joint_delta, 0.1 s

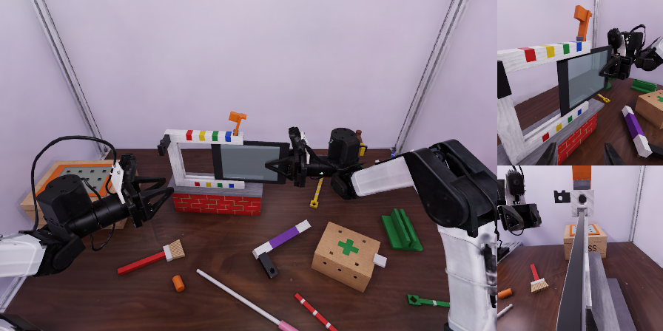R joints 23 122 72 49 -63 -2, 414 -61 193, 7 100 -1, 100 -7 1, 4. L joints -23 71 22 47 29 1, 299 183 222, 61 -79 -2, -79 -61 0, 38. Camera -158 -20 663, 77 2 -64, 2 -100 -1

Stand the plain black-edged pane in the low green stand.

R483492490513484510496 L500500500500500500501
